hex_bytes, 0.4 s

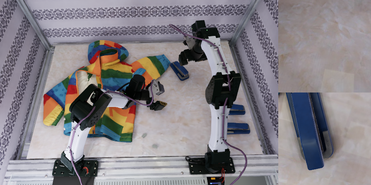R 256 821 649, -6 98 21, 96 0 27, 79. L 110 901 486, 91 39 13, 15 -1 -99, 85. Camera 953, -1 87 49, 100 1 0

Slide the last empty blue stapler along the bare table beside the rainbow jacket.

8247D78B08438197262B58008008008008008001C3
